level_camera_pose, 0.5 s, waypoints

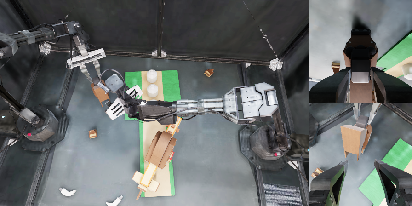R -150 734 379, -57 62 54, 69 2 72, 50. L -243 757 481, 22 84 -49, 91 0 42, 27. Camera 867, 1 90 44, 100 -1 0
R463683345443562554569502572050 L439689370522584451591500542027

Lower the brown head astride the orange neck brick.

R463683345443562554569501572050 L441681370524583450591499542000
